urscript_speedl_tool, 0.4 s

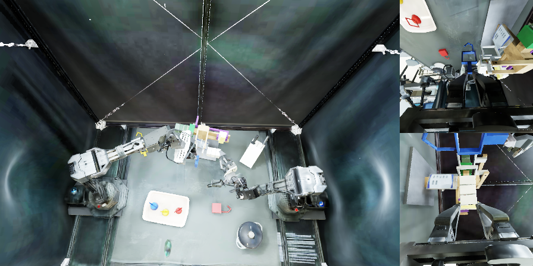R 133 1043 391, -48 0 88, 0 -100 0, 35. L 9 974 354, 46 88 -9, 19 0 98, 11. Camera 1227, 3 90 44, 100 -3 0

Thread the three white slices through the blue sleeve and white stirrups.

speedl(in_tool([0.013, 0.002, 0.019, 0.00, -0.03, 0.03]), a=5) # right
rq_move(140) # right
speedl(in_tool([-0.003, 0.063, 0.008, 0.01, 0.03, 0.01]), a=5) # left
rq_move(236) # left
